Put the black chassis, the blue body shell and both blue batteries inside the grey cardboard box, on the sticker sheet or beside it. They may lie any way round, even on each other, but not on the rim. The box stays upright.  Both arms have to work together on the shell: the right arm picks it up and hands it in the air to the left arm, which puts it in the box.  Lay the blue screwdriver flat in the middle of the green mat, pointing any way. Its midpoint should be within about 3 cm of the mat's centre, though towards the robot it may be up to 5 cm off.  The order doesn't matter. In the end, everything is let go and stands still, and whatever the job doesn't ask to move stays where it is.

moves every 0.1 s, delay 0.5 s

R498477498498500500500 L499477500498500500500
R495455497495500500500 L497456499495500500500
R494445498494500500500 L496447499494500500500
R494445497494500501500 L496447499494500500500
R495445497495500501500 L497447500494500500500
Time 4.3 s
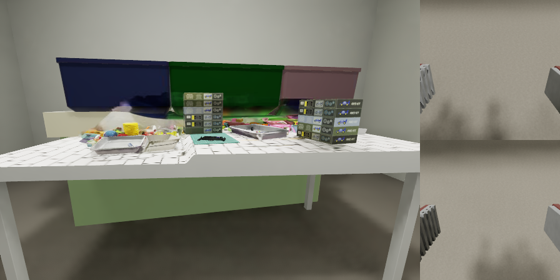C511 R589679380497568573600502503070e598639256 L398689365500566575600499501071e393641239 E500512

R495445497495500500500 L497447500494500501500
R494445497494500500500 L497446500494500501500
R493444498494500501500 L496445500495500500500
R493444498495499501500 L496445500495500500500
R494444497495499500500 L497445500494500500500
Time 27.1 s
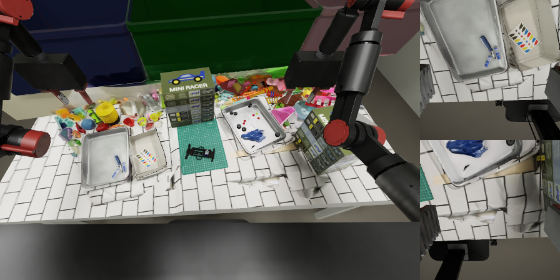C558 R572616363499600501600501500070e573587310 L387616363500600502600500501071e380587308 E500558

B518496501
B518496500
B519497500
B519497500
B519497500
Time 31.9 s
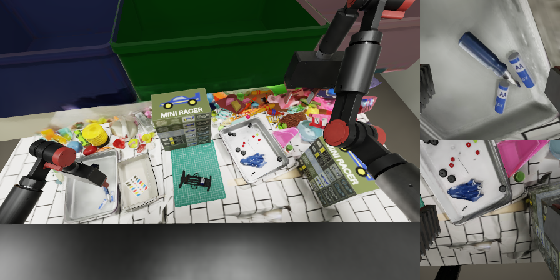C557 R576613362499600501600501501070e578584309 L387687312501600501597500474071e377626243 E500558

hold
hold
hold
hold
L500500500500500500464
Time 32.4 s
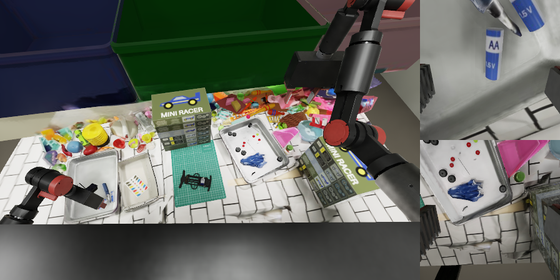C557 R576613362499600501600501501070e578584309 L386693297500600501595500468071e376626227 E500558

L500500500500500500464
L500499500500500500473
L500499500500500500486
L500500500
hold
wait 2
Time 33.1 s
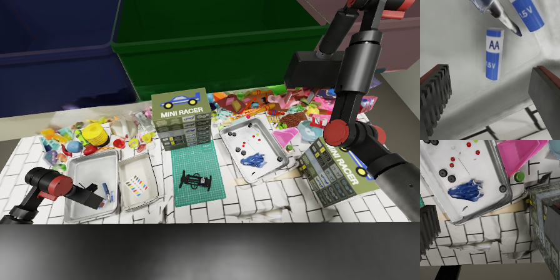C557 R576613362499600501600501501070e578584309 L386693297500600501595500468043e376626227 E500558

L500504500
L501509501500501500500
L501510501
L501508501
L501507500500501500500
L501507501
L501506501
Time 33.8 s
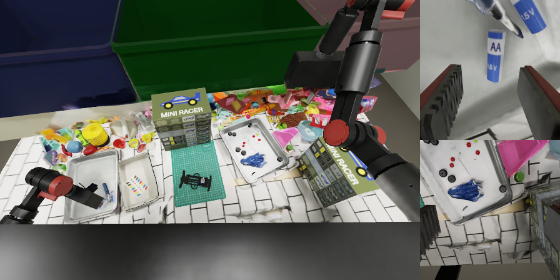C557 R576613362499600501600501501070e578584309 L386694297500600501595500468034e376626227 E500558

L501505501
L501505500500501500500
L500505500
L500504501
L500504501
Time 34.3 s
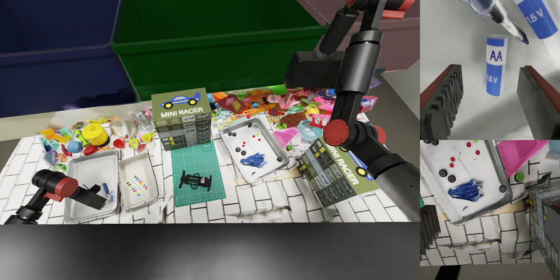C557 R576613362499600501600501501070e578584309 L387699297500600501594500466034e376626227 E500558

L501504500
L501504500500501500500
L501504501
L500504501
L500504501
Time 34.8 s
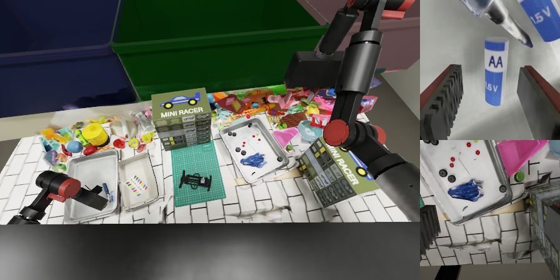C557 R576613362499600501600501501070e578584309 L387701298500600501594500466034e377626227 E500558

L501504500
L501503500
L500502500500501500500
hold
hold
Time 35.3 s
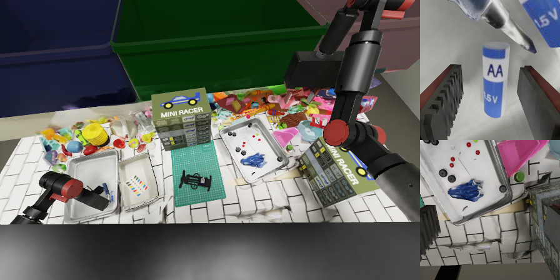C557 R576613362499600501600501501070e578584309 L387704298500600501594500465034e377626227 E500558

hold
hold
L500500500500500500495
L500500500500500500495
L500500501500500500493
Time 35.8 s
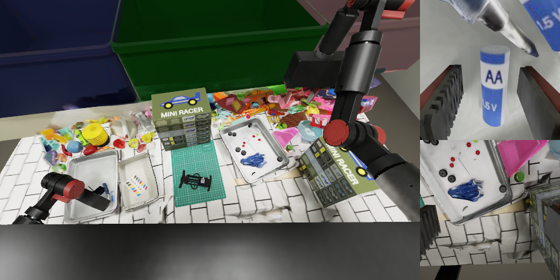C557 R576613362499600501600501501070e578584309 L387705298500600501593500464034e377626227 E500558

L500500500500500500493
L501499500500500500493
L501499500500500500493
L500498500500500500493
L500499499500500500493
L500500500500500500493
L500500500500500500495
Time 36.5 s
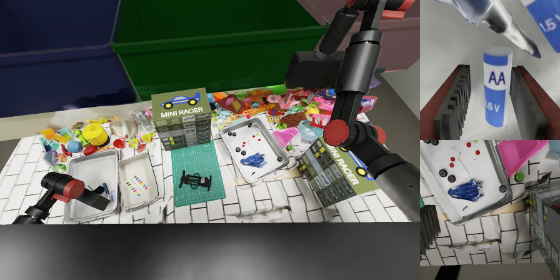C557 R576613362499600501600501501070e578584309 L387705298500600501593501464024e377626227 E500558

L500499500500500500495
L500499500500500500495
L500500500500500500506
L501482500
L502463501
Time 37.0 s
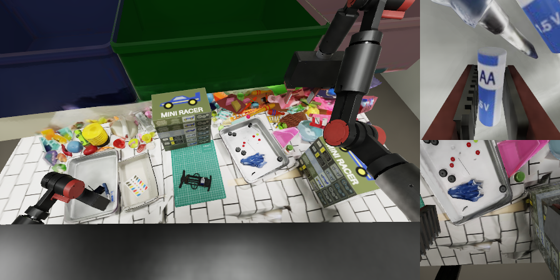C557 R576613362499600501600501501070e578584309 L387704298500600501593500464014e377626227 E500558

L513463504500494500500
L524469507500489500500
L532473509500487500500
L535476510500487500500
L536477511500487500500
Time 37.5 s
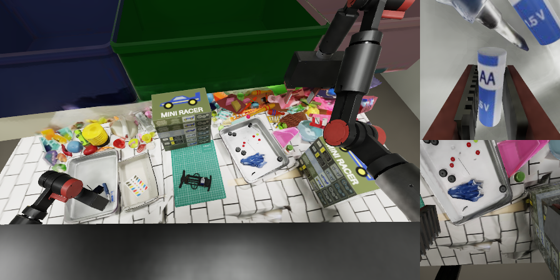C557 R576613362499600501600501501070e578584309 L388700298500600501593500463013e378627228 E500558

L536476511500486500500
L521486507501492499500
L506496503
hold
hold
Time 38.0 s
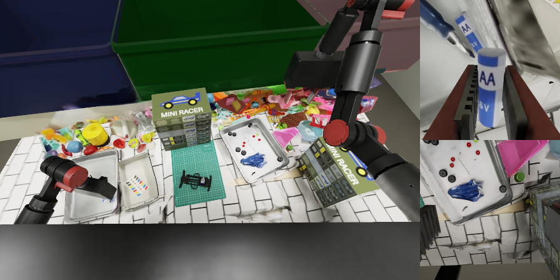C557 R576613362499600501600501501070e578584309 L402685302500600500599500484014e387630235 E500558

hold
L506505502499497500500e505501502
L521520507499490500500e515502504
L537535512500484500500e526503504
L547541513500482500500e531503505
L546536511501484500500e529502506
L532523507501490500500e520500504
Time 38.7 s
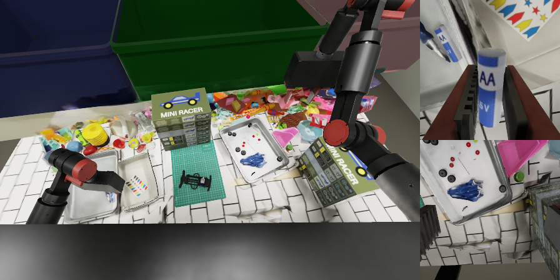C557 R576613362499600501600501501070e578584309 L409680304500600501600500494014e395632240 E500558

L513508503500497500500e509500502
L502501500
hold
hold
hold
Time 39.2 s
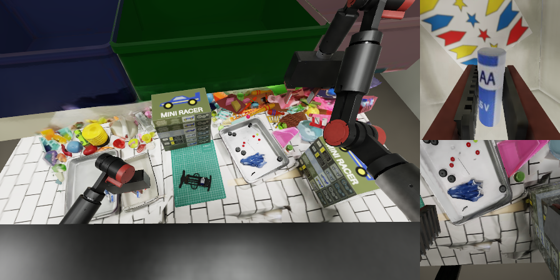C557 R576613362499600501600501501070e578584309 L428697309500600500598500521014e406633242 E500558

L500501500
L500503500
L500504501
L500504501
L501504500
L501504500
L500504500
L500504500
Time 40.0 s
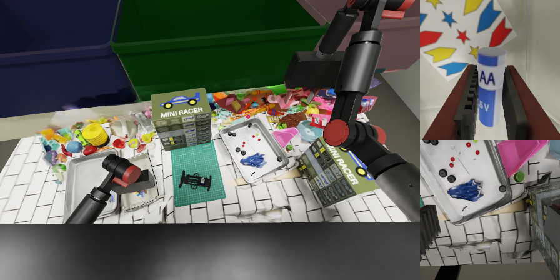C557 R576613362499600501600501501070e578584309 L430699310500600500597500523014e408633243 E500558

L500504500
L500504500
L500504500
L500503500
hold
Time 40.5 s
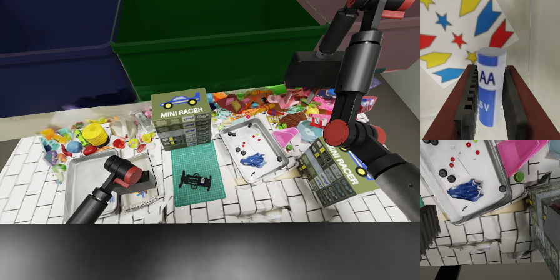C557 R576613362499600501600501501070e578584309 L430702310500600501597500523014e408633243 E500558

hold
hold
hold
L500500500500500500522
L500500500500500500522
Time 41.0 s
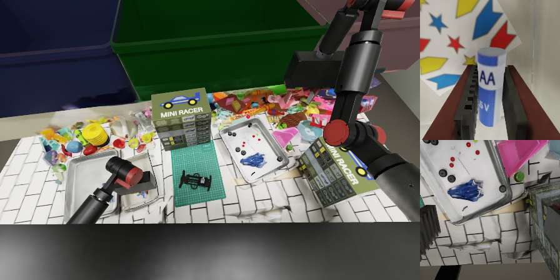C557 R576613362499600501600501501070e578584309 L430703310500600501597500523014e408633243 E500558

L500500500500500500514
hold
hold
hold
hold
L501479500
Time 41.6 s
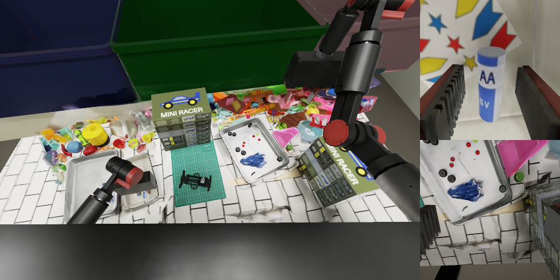C557 R576613362499600501600501501070e578584309 L430703310500600501597500523033e408633243 E500558

L502458500
L508463502501505500500
L512475503501511500500
L516482503500515500500
L518485504500516500500
L519487504500516500500
L519488504500516500500
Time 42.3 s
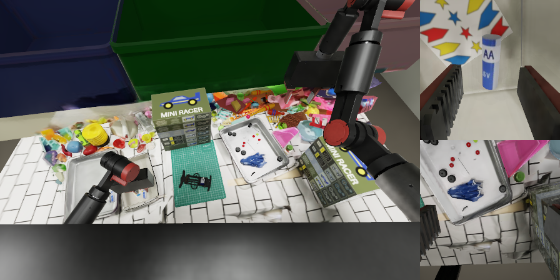C557 R576613362499600501600501501070e578584309 L431694310500600501598500522034e409633244 E500558

L519488504500516500500
L519487503500516500500
L520487503500516500500
L520487504500516500500
L511492503500509500500
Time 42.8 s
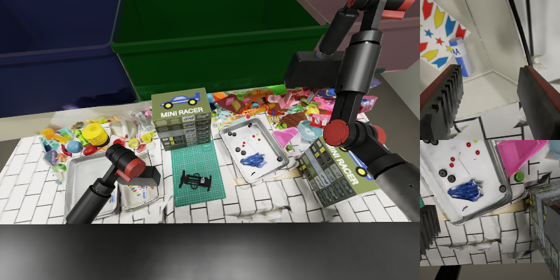C557 R576613362499600501600501501070e578584309 L439685312500600501600500494034e410632251 E500558

L502497501
hold
hold
hold
hold
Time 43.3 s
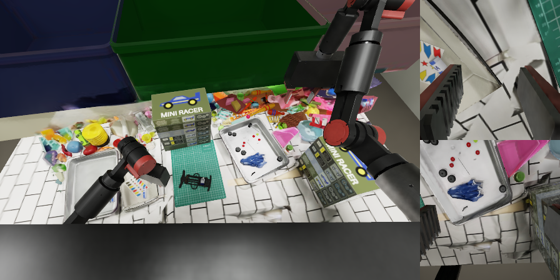C557 R576613362499600501600501501070e578584309 L450679314500600501594500466034e413631258 E500558

L503501501500502500500e500500501
L511503502500507499500e504498504
L520505504500514499500e508497507
L529506506500520498500e512495512
L537507507500525498500e516493516
L541508507500529499500e519491518
L543507507500532499500e521489520
L544507507500533498500e521487520
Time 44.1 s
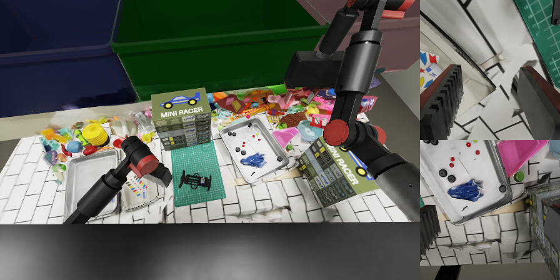C557 R576613362499600501600501501070e578584309 L453680314501600500591500458034e414630260 E500558

L542507506501534499500e521486520
L538507505501533500500e521485519
L534506505501531500500e521484517
L530504506502528500500e519485515
L524503506502524501500e517486513
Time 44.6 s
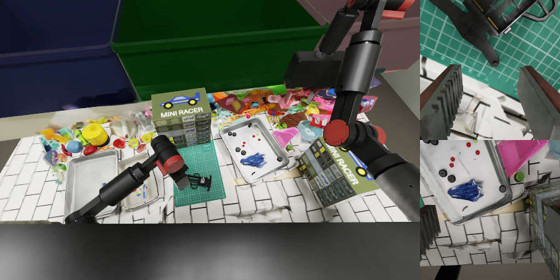C557 R576613362499600501600501501070e578584309 L473684317503600499557497418034e423626269 E500558

L518503505501520501500e514487511
L513502504501515501500e510490508
L507500503501508500500e506494504
L503499501e502498501
hold
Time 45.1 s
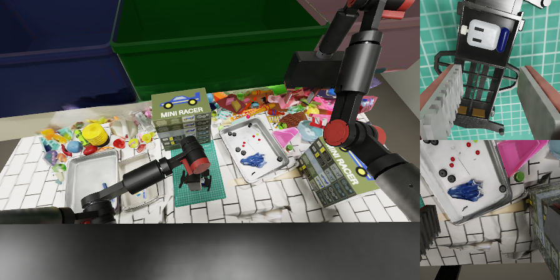C557 R576613362499600501600501501070e578584309 L491688319502600499503499400034e432619277 E500558

hold
hold
hold
L500500500500500500528
L500500500500500500528
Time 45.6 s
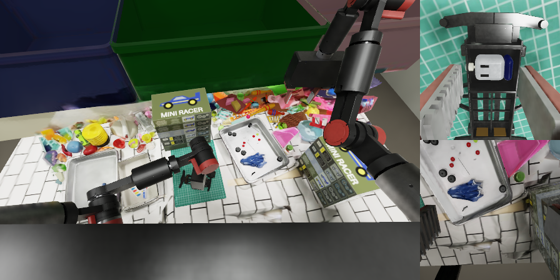C557 R576613362499600501600501501070e578584309 L496689320501600500485501401034e436615280 E500558

L500500500500500500519
L500500500500500500507
hold
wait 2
L500502501
L500504500
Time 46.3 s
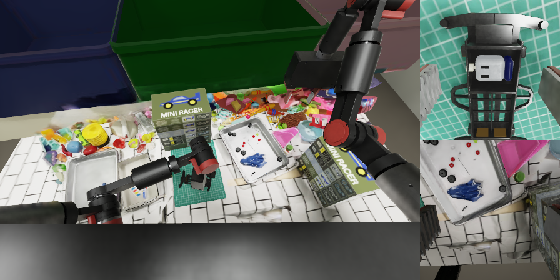C557 R576613362499600501600501501070e578584309 L496689320501600500485501401062e436615280 E500558

L500505500e509503489
L500505500e511504487
L500504498
L500504499
L500504500
L500504500e507501493
L500504500e508501492
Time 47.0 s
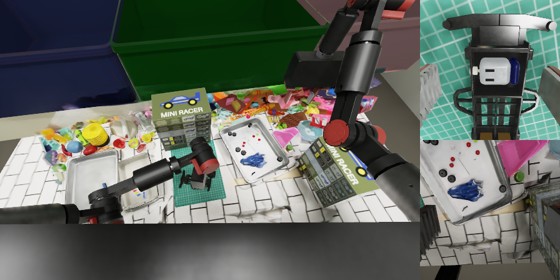C557 R576613362499600501600501501070e578584309 L496691321502600501484501401062e438616278 E500558

L500504498
L500504499
L500504500
L500504500
L500503500
